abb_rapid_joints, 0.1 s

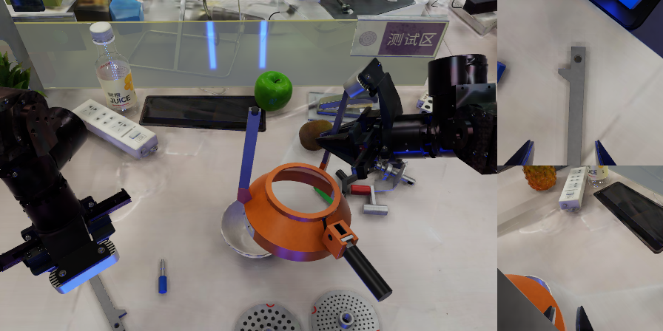R joints 3 112 86 -18 -51 -25, 485 -143 170, 39 80 -46, 83 -52 -21, 14. L joints -11 118 97 -78 14 135, 340 189 74, -24 -21 -95, -58 82 -3, 38. Camera 71 -26 604, 65 -1 -76, -1 -100 0
T_ROB_R: MoveAbsJ [2.7,112.1,86.3,-18.0,-51.2,-25.0], vmax, fine, tool0;
T_ROB_R: g_MoveTo 14.0;
T_ROB_L: MoveAbsJ [-11.2,118.4,97.0,-77.7,14.1,134.7], vmax, fine, tool0;
T_ROB_L: g_MoveTo 38.1;

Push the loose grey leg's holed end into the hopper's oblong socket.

T_ROB_R: MoveAbsJ [2.3,115.6,92.8,-29.4,-54.3,-31.7], vmax, fine, tool0;
T_ROB_R: g_MoveTo 0.0;
T_ROB_L: MoveAbsJ [-11.0,119.4,97.0,-78.7,12.7,135.7], vmax, fine, tool0;
T_ROB_L: g_MoveTo 39.0;
